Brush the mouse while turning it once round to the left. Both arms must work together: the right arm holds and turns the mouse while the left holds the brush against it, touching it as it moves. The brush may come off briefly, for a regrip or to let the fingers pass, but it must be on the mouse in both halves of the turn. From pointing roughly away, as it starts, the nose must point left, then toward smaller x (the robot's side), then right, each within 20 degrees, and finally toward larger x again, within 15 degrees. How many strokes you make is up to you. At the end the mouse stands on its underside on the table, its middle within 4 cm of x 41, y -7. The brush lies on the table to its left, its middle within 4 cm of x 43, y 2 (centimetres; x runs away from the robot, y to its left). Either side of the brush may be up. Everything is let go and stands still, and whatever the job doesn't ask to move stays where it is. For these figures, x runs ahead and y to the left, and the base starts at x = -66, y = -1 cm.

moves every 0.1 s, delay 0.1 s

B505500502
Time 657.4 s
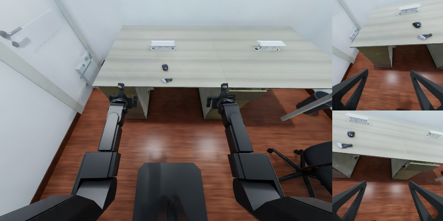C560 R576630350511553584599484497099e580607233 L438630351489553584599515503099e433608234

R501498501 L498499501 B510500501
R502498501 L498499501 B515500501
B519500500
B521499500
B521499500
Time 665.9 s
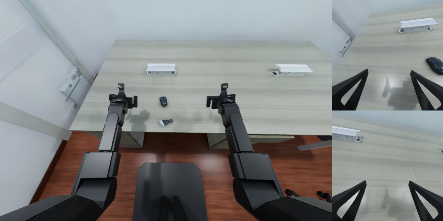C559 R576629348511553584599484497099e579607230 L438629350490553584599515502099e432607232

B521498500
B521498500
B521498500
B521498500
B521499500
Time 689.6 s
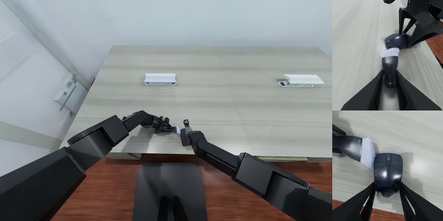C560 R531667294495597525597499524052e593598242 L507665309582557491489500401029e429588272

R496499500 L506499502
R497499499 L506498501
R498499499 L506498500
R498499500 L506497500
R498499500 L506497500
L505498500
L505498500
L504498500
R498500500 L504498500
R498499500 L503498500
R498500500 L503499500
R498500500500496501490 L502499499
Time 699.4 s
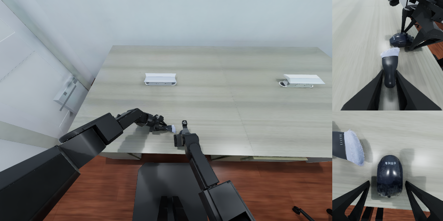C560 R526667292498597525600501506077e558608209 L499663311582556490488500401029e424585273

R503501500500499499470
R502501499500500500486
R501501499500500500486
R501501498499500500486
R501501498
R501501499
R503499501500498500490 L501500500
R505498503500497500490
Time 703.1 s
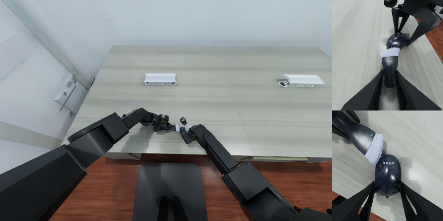C560 R531667299485597519580501560055e583604227 L505664312580559492491500400029e428587273

R496500513501470500490 L493500493499496498490
R496501512501470500490 L494499494500496499490
R496502510500470500490e514481546 L494498495500496499490
R495502510499470500490e509480548 L495497497500496498490
R495502511499470500490 L496497499500496498490
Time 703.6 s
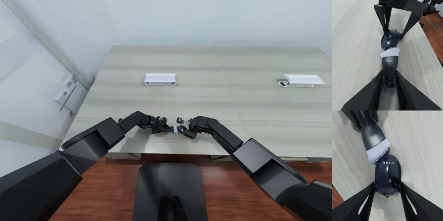C560 R531666306477597509537500593055e593596248 L502665309581559496496499400029e425589269

R494503511499470500490 L497497502501495499490
R494503509499470500490 L498497502501495499490
R492503508499470500490 L498497504501495498490
R491504508499470499490 L497496507501496498490
R489505508499470499490 L497495509501495499490
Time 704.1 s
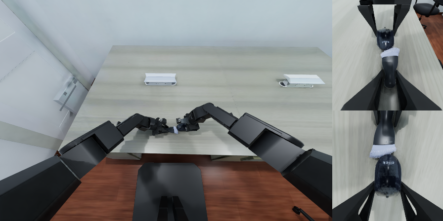C560 R531665313474597496483499599055e592584271 L502666308581559499500499400029e423590266

R489505507499471499490 L498495510501494499490
R492506506499470498490 L499495509501495498490
R493507505499469497490 L500495507501495498490
R493507507500470497490 L500494509501495498490
R493507507500470497490 L500494510501495498490
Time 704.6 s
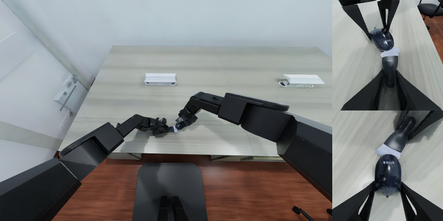C560 R527664320479596483434499575055e578569292 L502666309580559504506498400029e424591264

R494508505500469497490 L501494510501495498490
R494507506500469498490 L502494510502494498490
R494507504500470498490 L503494510502494498490
R493507504500470498490 L503493509501495498490
R492506503500474499490 L503493508501496498490
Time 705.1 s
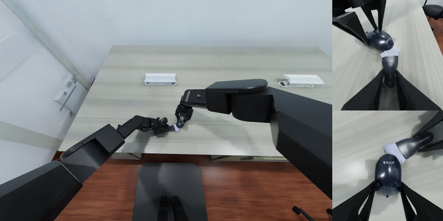C560 R525664326492597476405500531055e561559301 L504666311580559508512498401029e424593262

R492506502500478499490 L502493508502496498490
R493506500500485500490 L498492507502496498490
R493506499500490500490 L493490505501497498490
R494507498500494500490 L483487510501495497490
R493508497e496512494 L472486516502494497490
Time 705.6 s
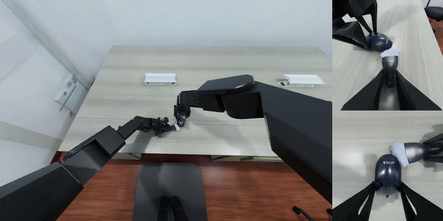C560 R524665328500597475400501503055e552558302 L505665312581558511515498401029e424594261

R493508495e500513493 L464492524502490497490
R491508492498501503490 L456501527501488499490
R498504498499501501516 L458509529501487499490
R499503500500501500516 L460515529500488500490
R498501500501500501514 L468516524500491502490
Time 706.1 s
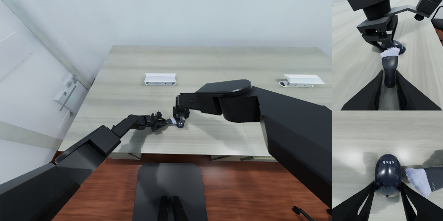C560 R523667327501597474400501501062e552561301 L497662321584549524528499404029e421593260

R497500500 L475514519500494503490
R499490498 L486510509500497502490
R501480498 L487507506500498502490
R501468501 L486504505500498502520
R504462504 L485503505500498503520
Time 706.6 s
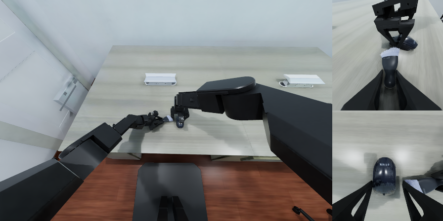C560 R521662326501597474400501500069e555558302 L493666325582549529534499406029e423592263

R502464501 L486501505500499503519
R500468498 L486499505
R500480497 L480491503
R501489499 L477482500
R503497499 L470473498
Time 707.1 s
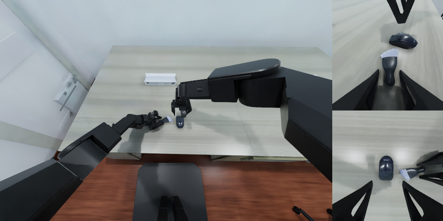C560 R521648327501597475400501499069e562548306 L492664326581551528533499406047e421591262

R504499500 L467474489
R506500501 L471477486
R505500502 L475476489
R505500502 L482483494
R505500502 L486490495
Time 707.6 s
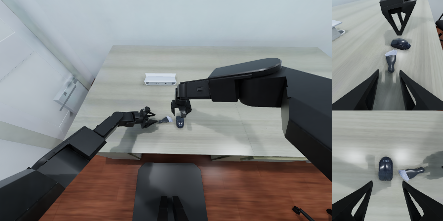C560 R521648326501597474400500499069e563547306 L482652324581550529534500406047e410589255

R504500502 L489499495
R502500501 L489502495
L488504496
L488504496
L488504495
L488504496
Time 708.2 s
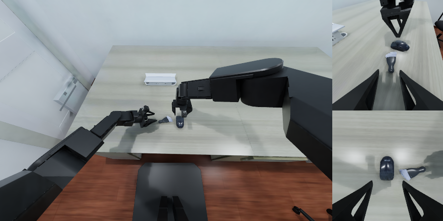C560 R522647326500597474400500500069e564547306 L481649323582550529534500406047e408588253

L491503496
L496501499
hold
hold
hold
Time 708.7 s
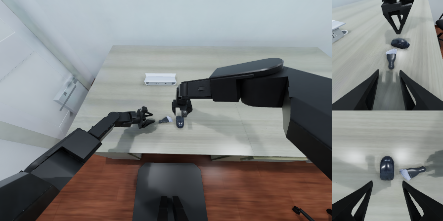C560 R522647326500597474400500500069e564547306 L479650323581551530535500406047e407588252

hold
hold
hold
hold
hold
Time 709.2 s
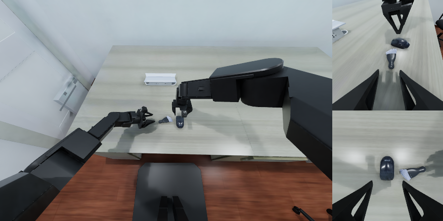C560 R522647326500597474400500500069e564547306 L479650322581551530535500406047e407588252

hold
hold
hold
hold
hold
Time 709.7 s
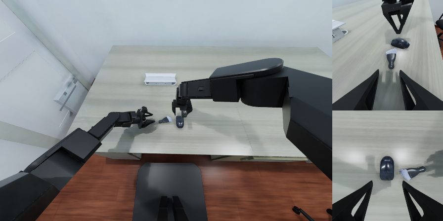C560 R522647326500597474400500500069e564547306 L479650322581551530535500406047e407588252

done
